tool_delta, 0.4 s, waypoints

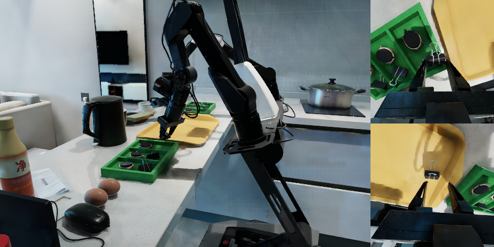R -17 329 1383, 1 100 1, 5 -1 100, 47. L -72 328 964, -31 92 26, 64 -1 77, 42. Camera 389, 0 28 96, 100 0 0

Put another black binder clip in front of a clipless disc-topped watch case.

R502492502500500504499 L492479496501500502489
